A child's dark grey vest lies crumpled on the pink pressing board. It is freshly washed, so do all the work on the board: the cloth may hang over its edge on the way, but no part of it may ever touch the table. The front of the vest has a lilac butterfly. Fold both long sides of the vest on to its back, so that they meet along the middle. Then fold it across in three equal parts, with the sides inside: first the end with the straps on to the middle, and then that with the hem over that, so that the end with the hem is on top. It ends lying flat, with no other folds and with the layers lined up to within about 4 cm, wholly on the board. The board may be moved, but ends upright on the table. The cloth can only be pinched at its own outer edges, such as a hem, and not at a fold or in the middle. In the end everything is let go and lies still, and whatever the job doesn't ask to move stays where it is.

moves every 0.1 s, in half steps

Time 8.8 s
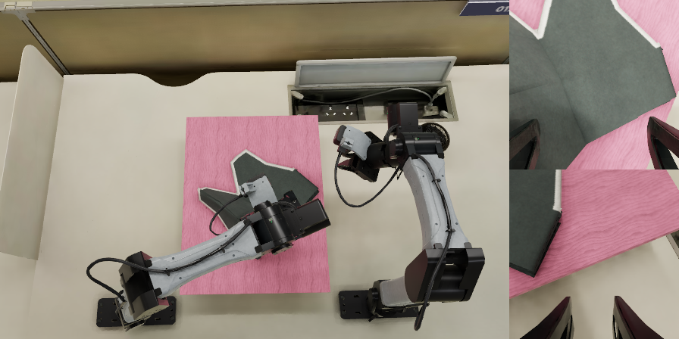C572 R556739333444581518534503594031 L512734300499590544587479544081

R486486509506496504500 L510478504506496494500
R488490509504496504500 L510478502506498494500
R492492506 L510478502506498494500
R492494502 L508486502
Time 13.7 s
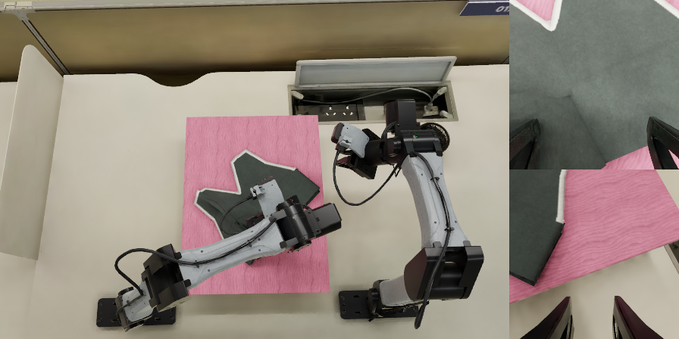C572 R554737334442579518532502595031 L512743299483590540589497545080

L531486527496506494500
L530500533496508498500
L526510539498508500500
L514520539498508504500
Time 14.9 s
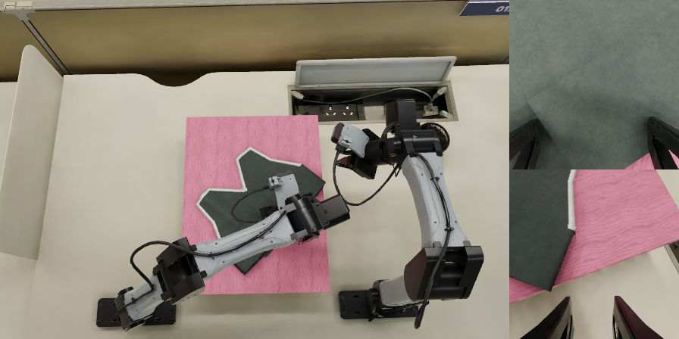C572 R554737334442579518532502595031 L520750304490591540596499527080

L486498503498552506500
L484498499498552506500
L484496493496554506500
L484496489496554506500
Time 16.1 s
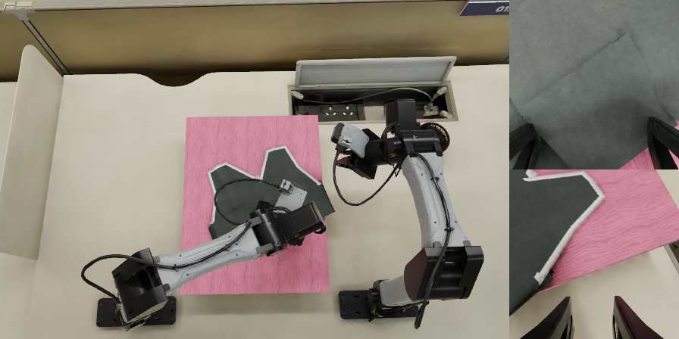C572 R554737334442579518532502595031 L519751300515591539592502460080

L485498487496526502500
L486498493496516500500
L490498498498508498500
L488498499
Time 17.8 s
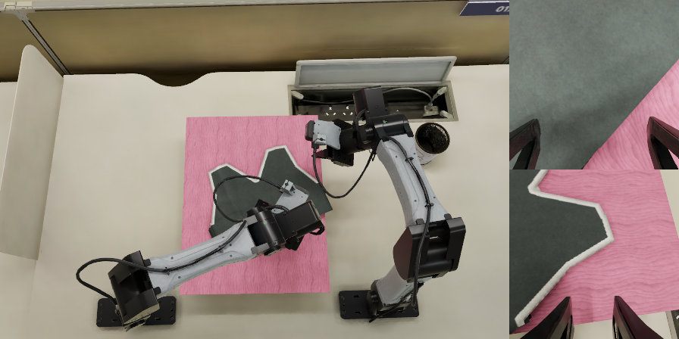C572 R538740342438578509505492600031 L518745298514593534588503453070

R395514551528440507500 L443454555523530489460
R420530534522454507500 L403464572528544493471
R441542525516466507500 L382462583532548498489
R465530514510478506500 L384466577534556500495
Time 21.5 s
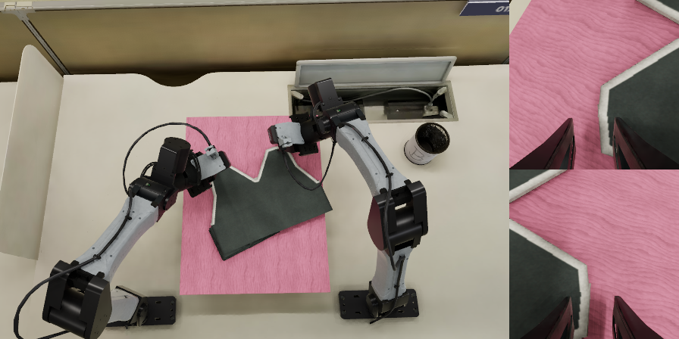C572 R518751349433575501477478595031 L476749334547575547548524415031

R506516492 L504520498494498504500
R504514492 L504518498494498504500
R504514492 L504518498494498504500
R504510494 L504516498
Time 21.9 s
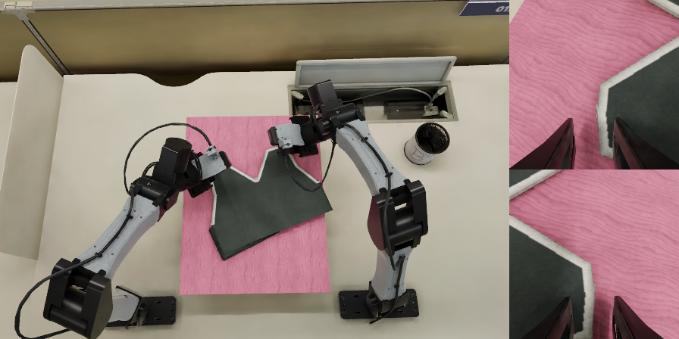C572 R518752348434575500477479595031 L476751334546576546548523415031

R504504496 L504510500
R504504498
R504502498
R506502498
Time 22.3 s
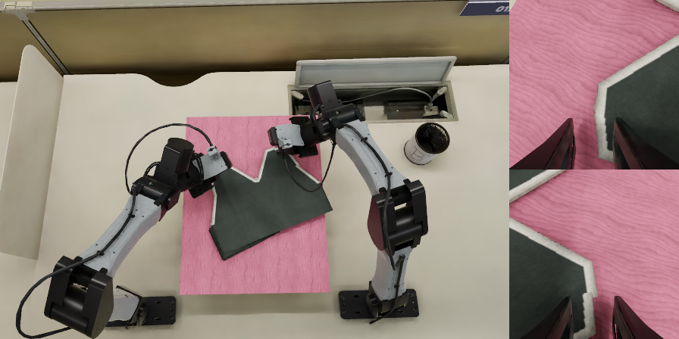C572 R518752348433574499477480595031 L476752334545577546548522415031

R506502500
R506502500
R504502500
R506502500
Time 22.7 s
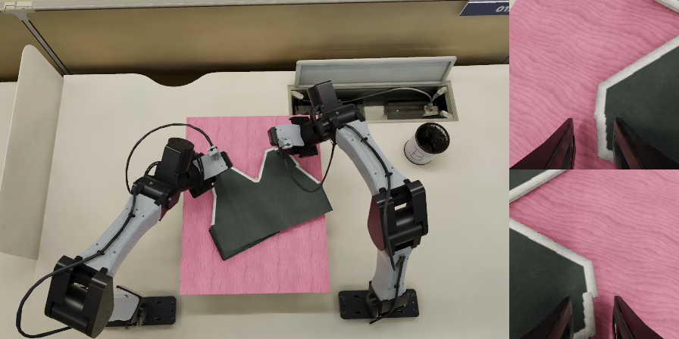C572 R518752348433574499477480595030 L476752334545577546548522415031

R506502500
R504502500
hold
hold
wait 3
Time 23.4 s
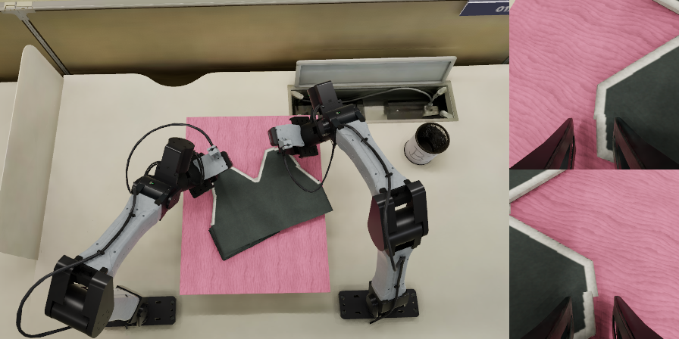C572 R518752347433574500477480595030 L476752334545577546548522415031

hold
hold
hold
hold
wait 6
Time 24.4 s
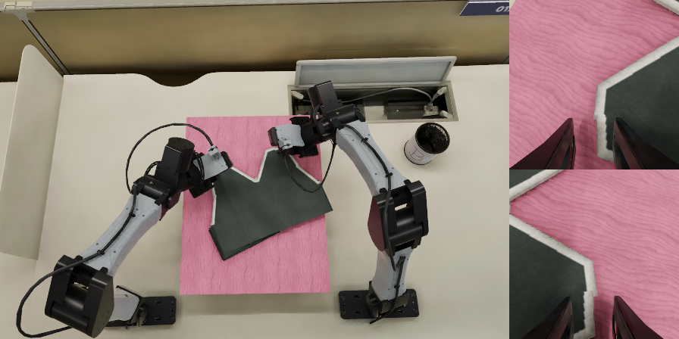C572 R518752348433574500477480595030 L476752334545577546548522415031

R500500500500500500470 L500498500500500500469
R500500500500500500470 L500498500500500500469
R500500502500500500490 L500496500502500500490
R498498500500500502490 L500494500502500500489
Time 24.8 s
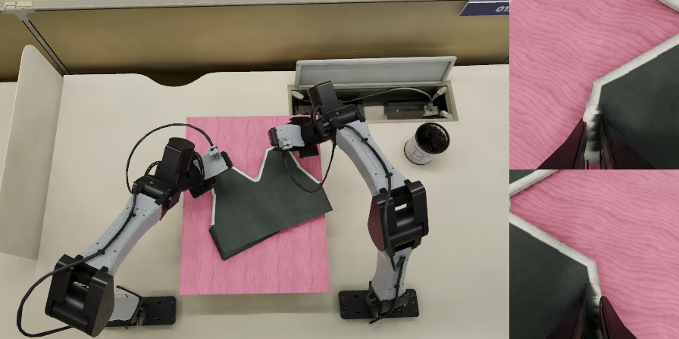C572 R518753348434575500477480595011 L476752334545577545548522415012

R498498502500500502490 L500496500502500500489
L500496500
L500496500
L500496500
L500496500
L500496500
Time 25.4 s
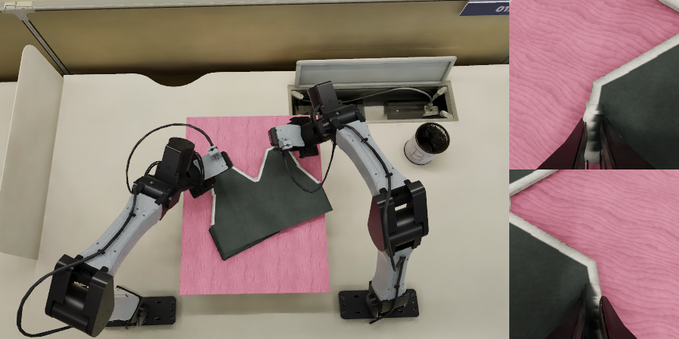C572 R518753348434575500477480595011 L476752334545577545548522415011

L500496500
L500496500
L500496500
L500496500
L500496500
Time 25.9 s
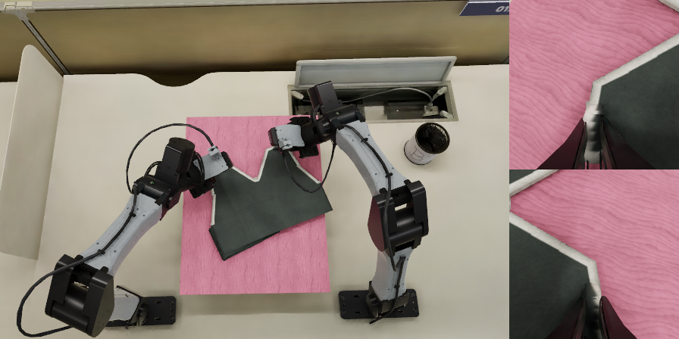C572 R518753348434575500477480595011 L476752334545577545548522415011

hold
hold
hold
R498472500504500500490 L500470500504502500490
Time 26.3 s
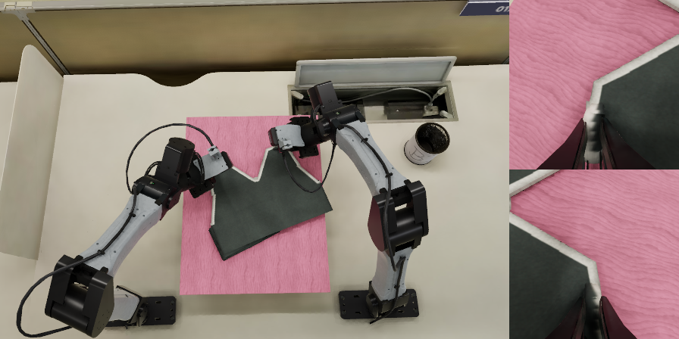C572 R518753348434575500477480595011 L476752334544577545548522415011

R500444500508500502490 L500446500508504500490
R502412502524502503490 L504414506522506503490
R500382508540504508490 L506392510536510506490
R502354502554506509490 L504386508546512510490
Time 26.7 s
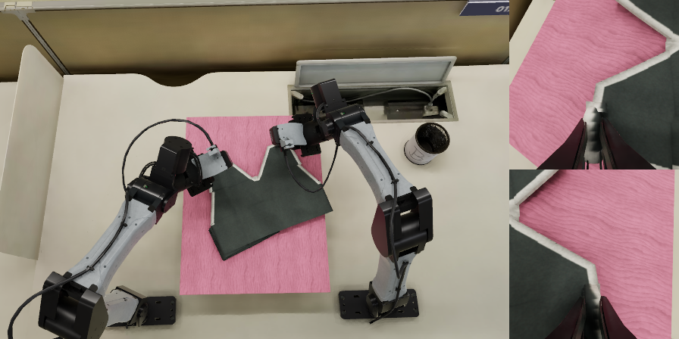C572 R519744348434574508478471593011 L477739333545572552544533417011

R502350494558508511490 L502386510551514514490
R503400488540506506490 L500424510535510514490
R502450490518504501490 L497460512522504509490
R500488496 L497488512508500506490
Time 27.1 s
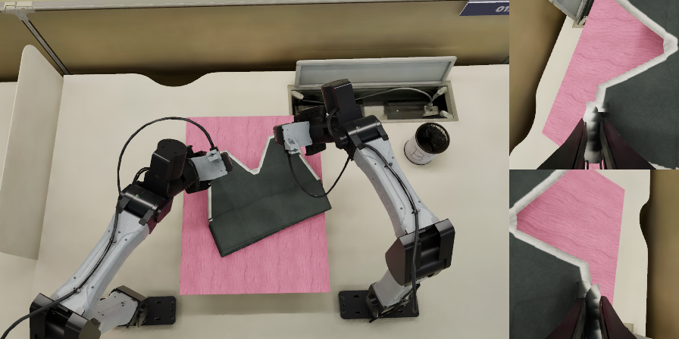C572 R519729347431569524481452586011 L477728333544565562538549421011

L498496508
R498496496 L500494506
R496496496 L502494506
R498494496 L502496506
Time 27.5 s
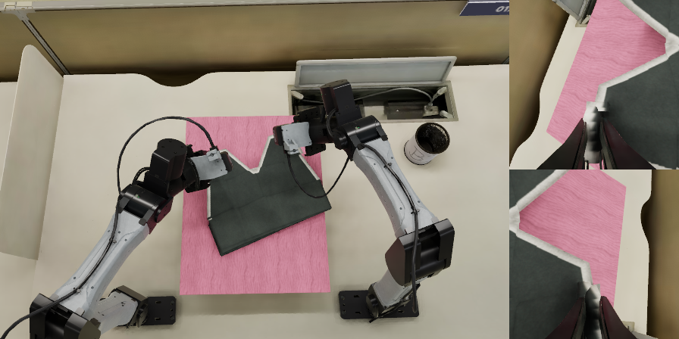C572 R519729347432569524481452586011 L477727334544564563538551422011

R498492498 L502500504
R500492498 L500504502
R500490498 L500504502
R500490498 L500506502
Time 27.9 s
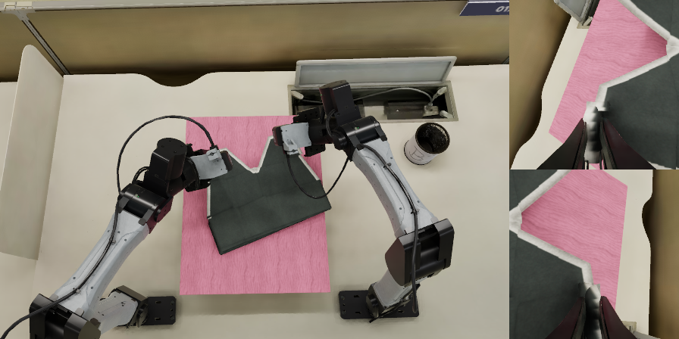C572 R519730347432570524482453586011 L477726334544564563538551423011

R500488500 L500506502
R500492500 L500506500
R500496500
hold
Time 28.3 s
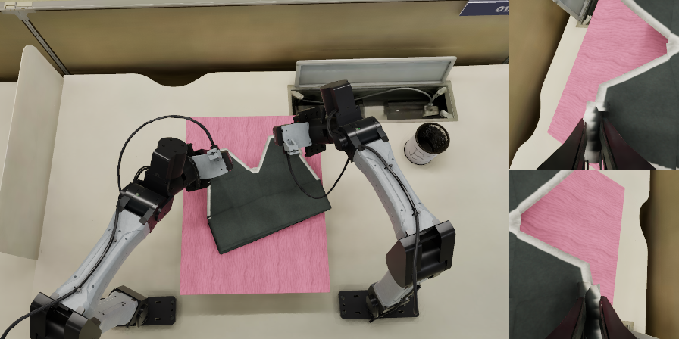C572 R519728347432569525482452586011 L477727334543565563537550422011

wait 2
R502450498518502503490 L500452502518506505490
R502402496534504506490 L502404502534510508490
R506362492548506508490 L502360504547514512490
R508350492550508506490 L500336500555516513490
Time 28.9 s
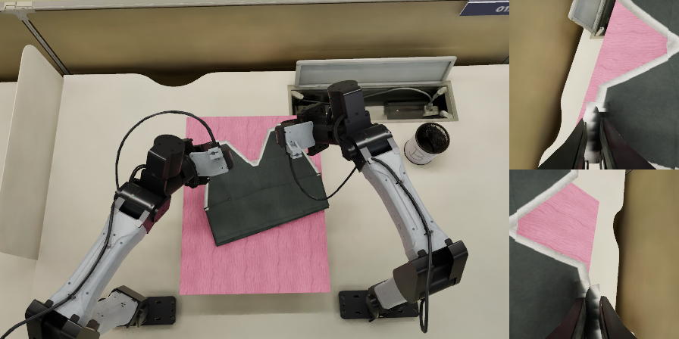C572 R520713346430560538485436575011 L478714335545557569531562428011

R510356496548510504490 L498332500557516515490
R510358502548510504490 L496340498555514517490
R510352504548510504490 L496346498549514516490
R512346503546510504490 L496348498547512516490
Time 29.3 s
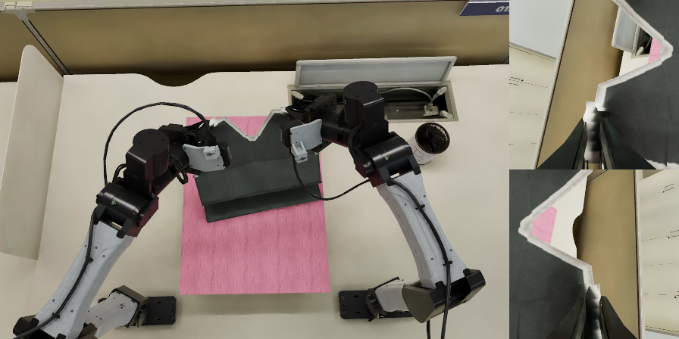C572 R520690344429546553490419558011 L478687336548539579522582447011

R512342501546508504490 L498348500547512514490
R514348497546508502490 L500358506543512516490
R514352495548510502490 L502368510543514518490
R512354495550510500490 L502366510545514518490
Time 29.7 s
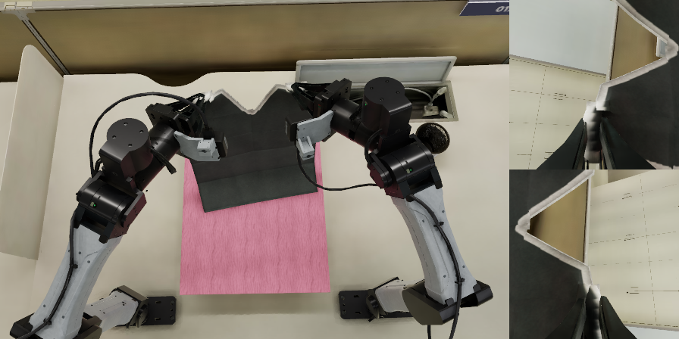C572 R521664342429528565496407535011 L479662337551521583513594468011

R512356497552512502490 L502364508551516518490
R514354501556514503490 L498362508553516521490
R512366509556514503490 L498364508555518521490
R509370512556516501490 L502364508557520523490
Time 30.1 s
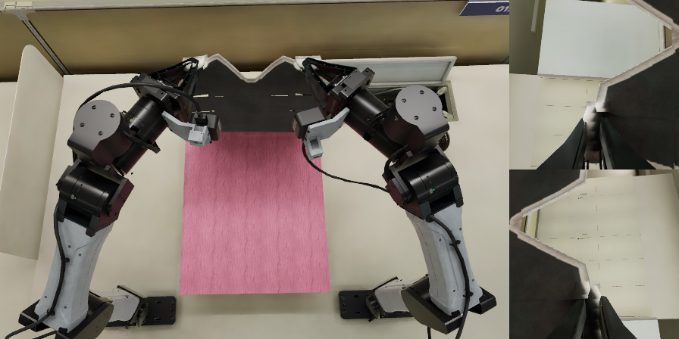C572 R523637338430501572502400504011 L479636338556500583504600497011

R503426520536512498490 L502416504539516518490
R501474526516510495490 L504466500521510513490
R497506530504508494490 L502500498506506508490
R497508528502508494490
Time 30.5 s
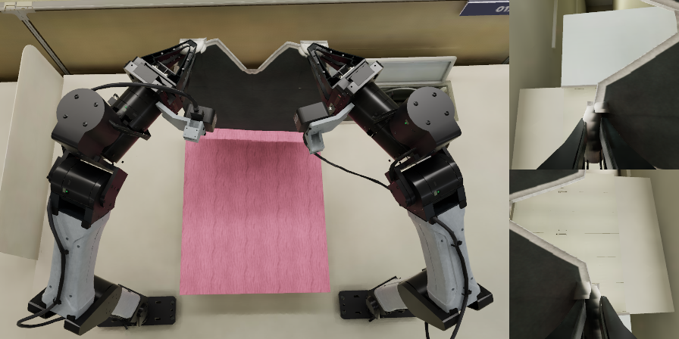C572 R524630338432493573503400492011 L480629338560494580498600509011

R497508526500506496490
R497508524500506496490 L498502504
R497508520 L496502504
R499506512 L498502504
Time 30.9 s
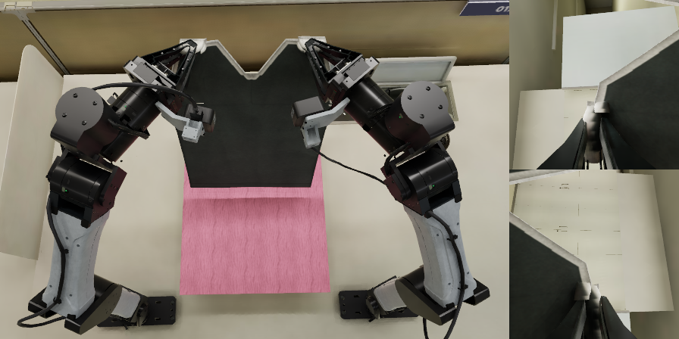C572 R523631341434494575501400492011 L480629338561494579498600509011

hold
hold
hold
hold
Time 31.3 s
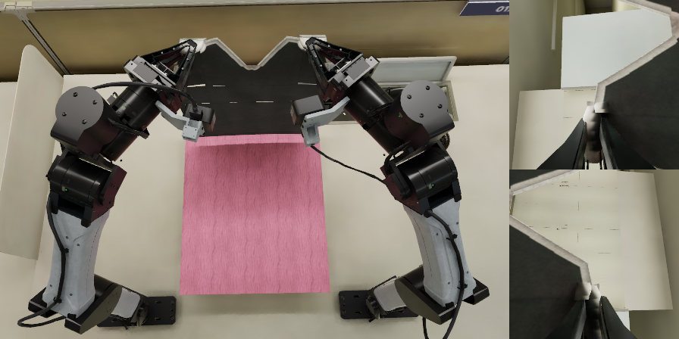C572 R523631341434493575500400492011 L480629338561494579498600509011

hold
hold
hold
hold
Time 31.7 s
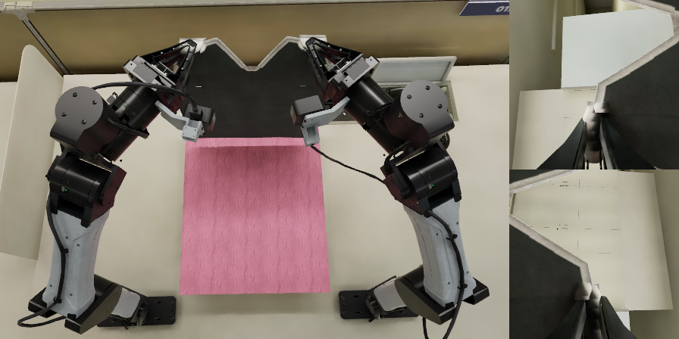C572 R523631341434494575500400492011 L480629338561494579498600509011

hold
hold
hold
hold
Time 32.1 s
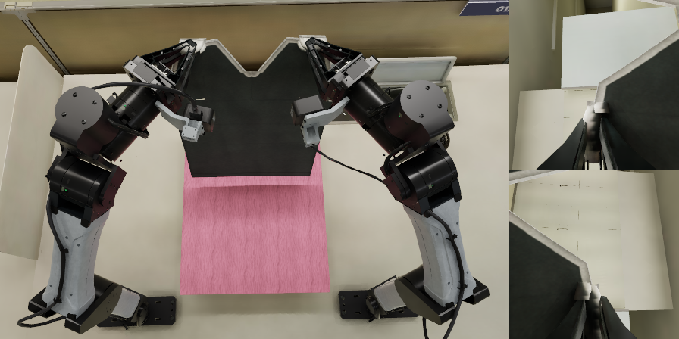C572 R523631341434494575500400492011 L480629338561494579498600509011

hold
hold
hold
hold
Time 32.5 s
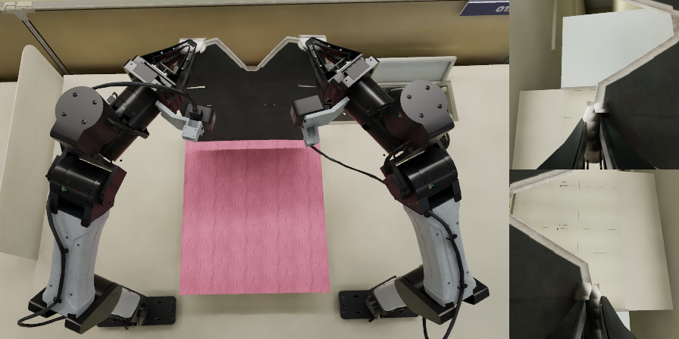C572 R523631341434494575500400492011 L480629338561494579498600509011

hold
hold
hold
hold
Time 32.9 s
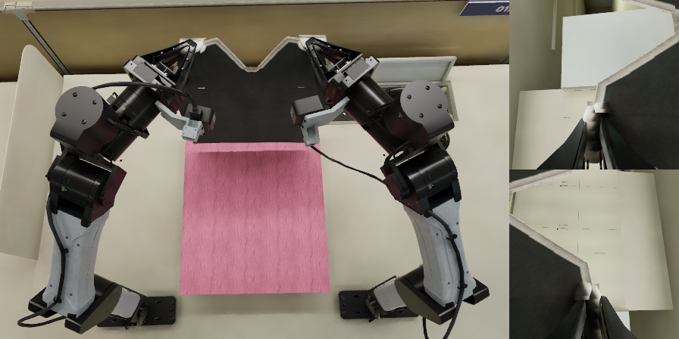C572 R523631341434494575500400492011 L480629338561494579498600509011

hold
hold
hold
hold
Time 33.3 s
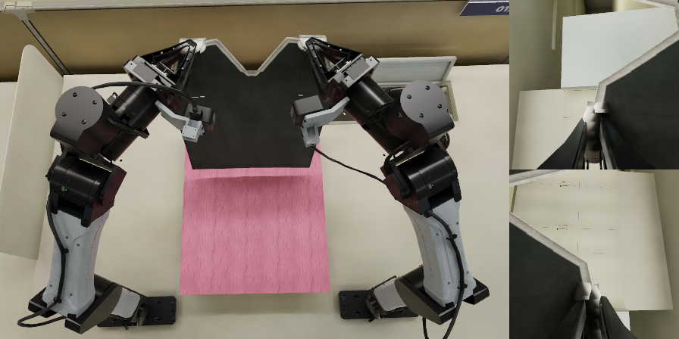C572 R523631341434494575500400492011 L480629338561494579498600509011

hold
hold
hold
hold
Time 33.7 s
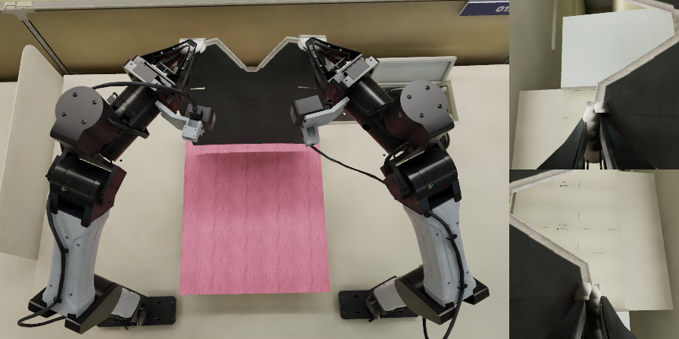C572 R523631341434494575500400492011 L480629338561494579498600509011

hold
hold
hold
hold
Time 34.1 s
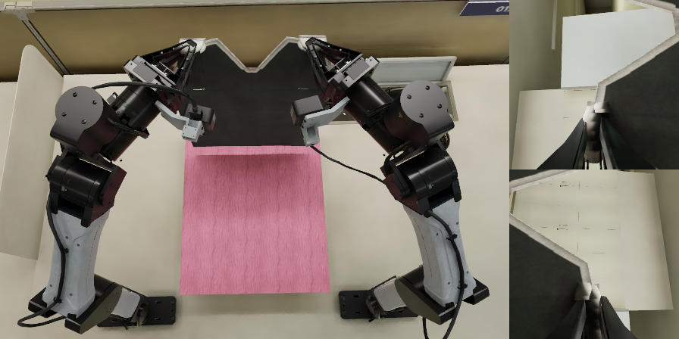C572 R523631341434494575500400492011 L480629338561494579498600509011

hold
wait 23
R498500534510500500490 L498500532508498498490
R499500566522500501490 L499500566518496499490
R495510596526500497490 L500512594520494501490
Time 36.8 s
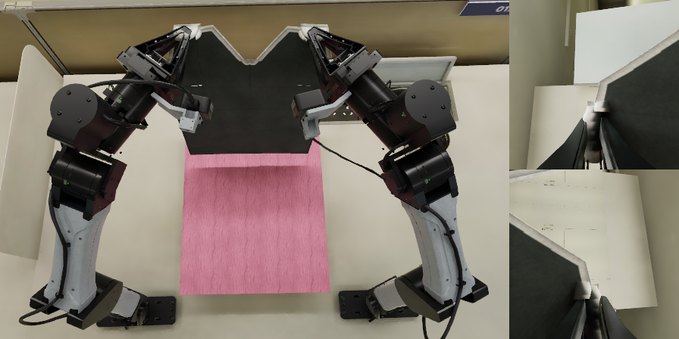C572 R524626344434483573505402481011 L478624343559484579501598519011

R492536618522502491490 L507538610514494505490
R488542624522500491490 L511544617514494507490
R490538620526500491490 L507538610516496507490
R495530614528500491490 L505528604520496505490
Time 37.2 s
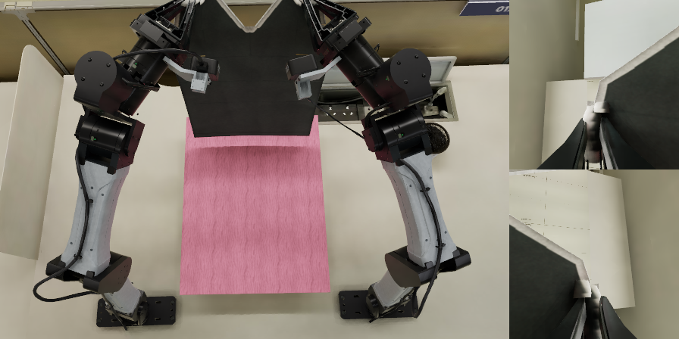C572 R522629362434472570504406466011 L479629362555476580500596529011

R497524610528500491490 L501512596524494503490
R502518590522500493490 L501506574520496503490
R505516568518502495490 L501508558516500505490
R507522528500502496490 L501522520502506506490
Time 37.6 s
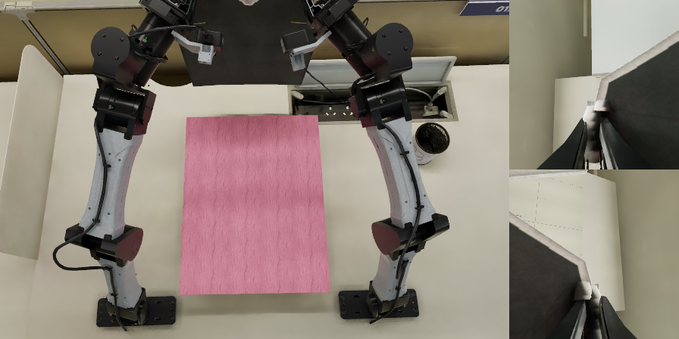C572 R521635377433468567503409459011 L479633376554471579499594535011

R508532498484502497490 L502534492492510506490
R512546461468502497490 L504546450480514505490
R516542425462502500490 L502540412474514505490
R519520389472504503490 L500520374480512501490
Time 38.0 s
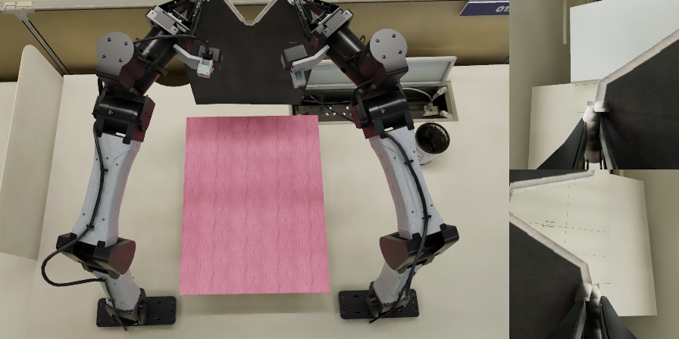C572 R521647373432486572499402479011 L479645372558486580496598521011

R518506369482504505490 L501510354486510497490
R516526371486506505490 L505530354488506497490
R518554383486506503490 L512556362488506497490
R515586393486508503490 L514588373486504497490
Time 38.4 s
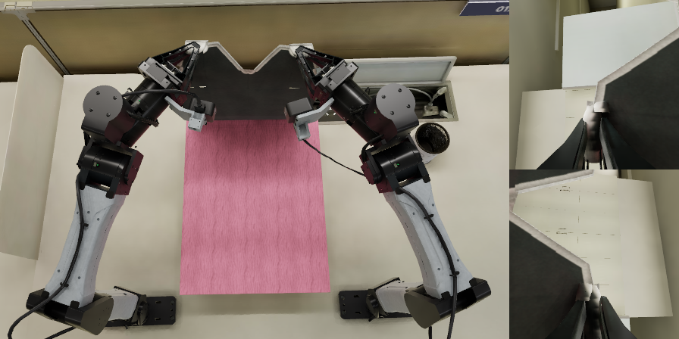C572 R522653349431492572500401488011 L478651349561491578497599514011

R515600397488508501490 L510606378486500497490
R513608387486508501490 L508616372484498497490
R516608381486510501490 L504618366484496497490
R518610373484510503490 L499620360482496497490
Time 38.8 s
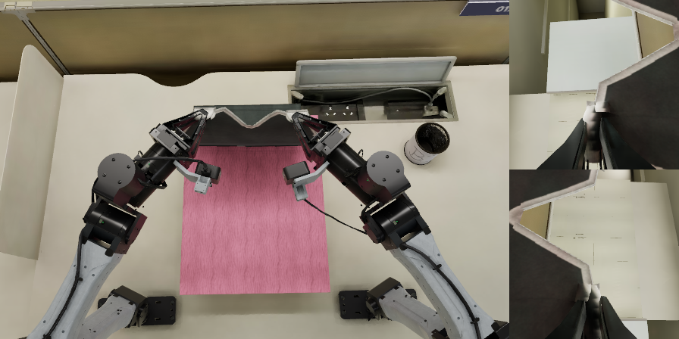C572 R521673327430499571499400498011 L480670327563499578497600504011

R522614371482512503490 L497622358482494497490
R522618373480514503490 L495628358478492497490
R524624377478516501490 L492636361476490499490
R526626383478520501490 L488638367476488499490
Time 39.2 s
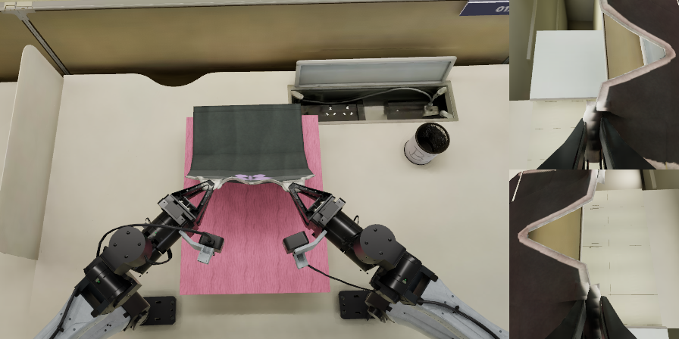C572 R520693299426507567498400508011 L483690299567507574497600494011

R529628387478524501490 L484638373478484499490
R533628395478528501490 L479638383478478499490
R541626404480534501490 L471638393478472499490
R542632418480538501490 L466644410480466499490
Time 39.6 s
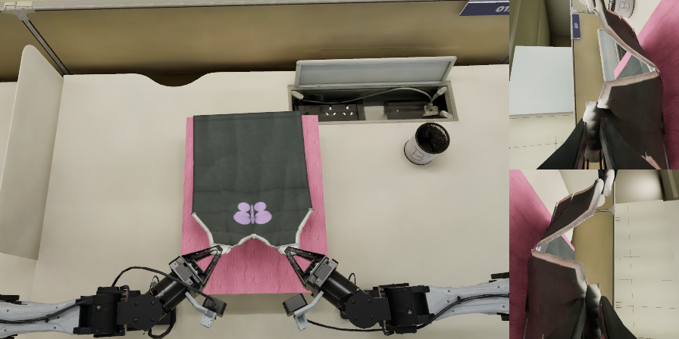C572 R520716272424519562491402519011 L485713272572519567491598482011

R543626428482540507490 L460638422482462493490
R535622436481540517490 L463634430483460485490
R523616433477536531490 L475626429479464471490
R512566457476530543490 L484576451478472459490
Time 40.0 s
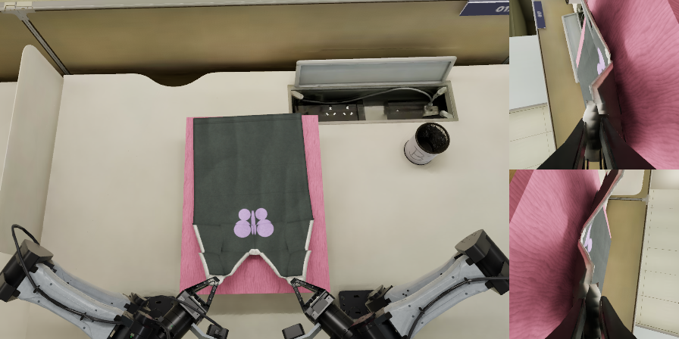C572 R526739260434530569478405520011 L481735260561530574478595480011

R503528470474522547490 L492540464478480455490
R495496482474516549490 L501510474476486451490
R490476492478512543490 L507488484476490453490
R492476498491508526490 L506478492486496465490
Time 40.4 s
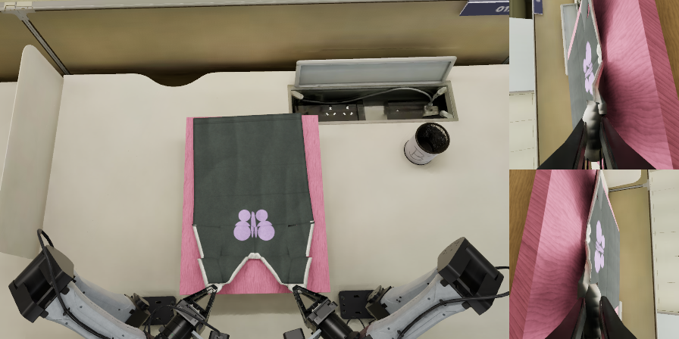C572 R526743257435528571494405531011 L480741256559528576492595471011

R492480498497504516490 L504482494495500480490
R492480498501502512490 L504486494501502486490
R494480498504500508490 L502486494502502490490
R494484500504500506490 L502488498502502494490
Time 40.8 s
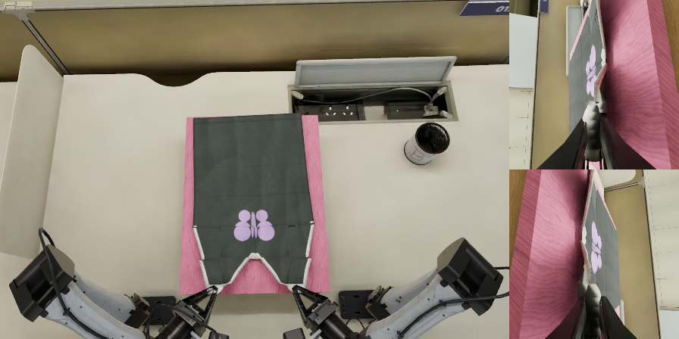C572 R526742257435526571498405532011 L481740256560526576498595469011

R496490500 L502492498
R498494500 L500496500
hold
hold
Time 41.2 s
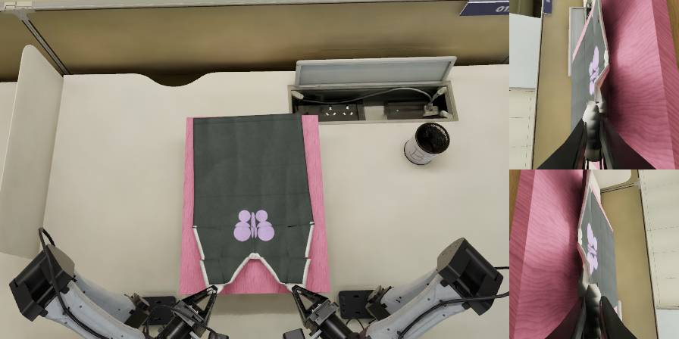C572 R525741257434524572500405531011 L481739256561525576499595470011

hold
hold
hold
hold
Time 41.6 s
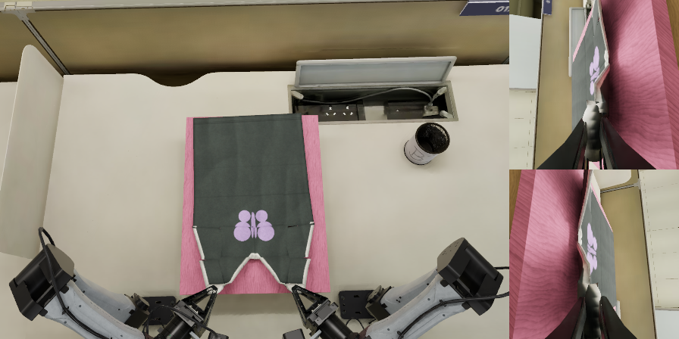C572 R525741257434524572499405530011 L481739256561525576499595470011

R500502500498500500524 L500502500500500500524
R500502500498500500524 L500502500500500500524
R500502500500500500517 L500502500500500500517
hold
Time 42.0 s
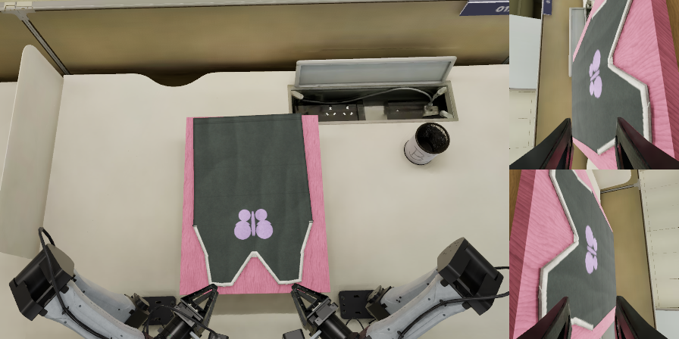C572 R525741257434524572499405531034 L481739256561525576499595470034

hold
hold
R501494480484502499500 L501494480476500499500
R502488462470500499500 L502486462452500500500
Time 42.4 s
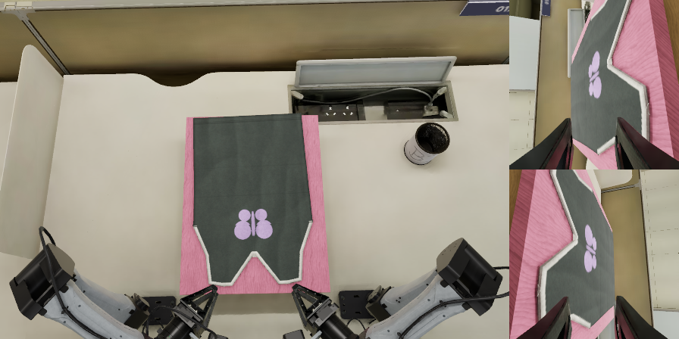C572 R526739256435526571496405531034 L481737254561528574498594467034

R499486442452502504500 L505482444428498495500
R501492438442504505500 L501490440418496496500
R506498460428530503507 L492496462416472502506
R513500485416552496507 L483500485416448508506
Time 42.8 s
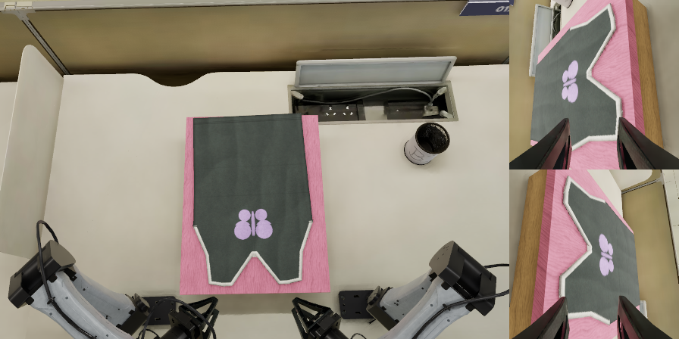C572 R525734248437543565500417555038 L482732248559551563503576435038

R516504501408566494500 L482504501415432510500
R520508507404572492500 L480508509415426510500
R525516523414558490500 L477510529428440509491
R526520537426546491500 L476514547440456507491
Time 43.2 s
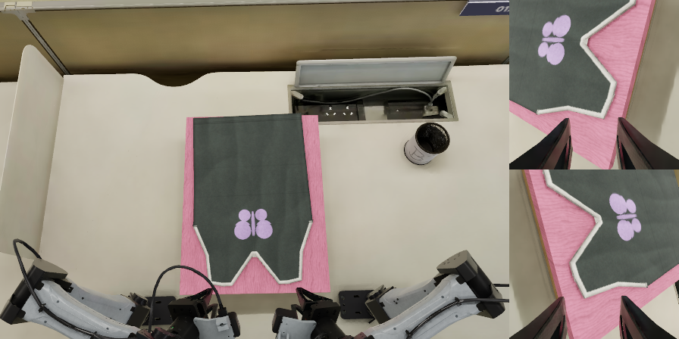C572 R527732254461571558526448581040 L479731254535575556529548418033

R529520569446520491490 L470516577458482504495
R524514587462498496490 L474512593472506501500
R527520607478478493495 L467522607484524505500
R533536612491462486500 L465538606491538516500
